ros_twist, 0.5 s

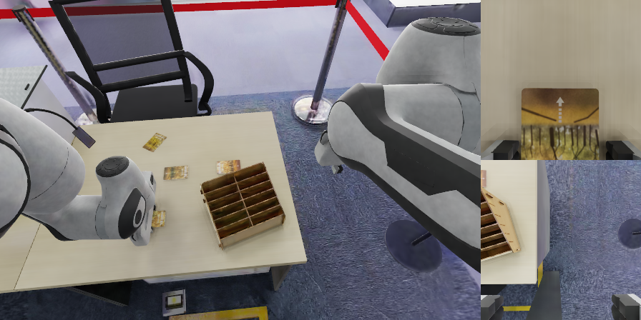R 332 -301 311, 0 -2 -100, 0 -100 2, 78. L 398 221 11, 0 0 -100, 100 0 0, 62. Camera 57 -37 739, 59 -4 -81, -9 -100 -1

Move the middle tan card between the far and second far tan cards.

right_twist: {linear: {x: 0.000, y: 0.000, z: 0.000}, angular: {x: 0.00, y: 0.00, z: 0.00}}
right_gripper: {position: 0.078}
left_twist: {linear: {x: 0.001, y: 0.000, z: 0.002}, angular: {x: 0.01, y: 0.00, z: 0.00}}
left_gripper: {position: 0.048}
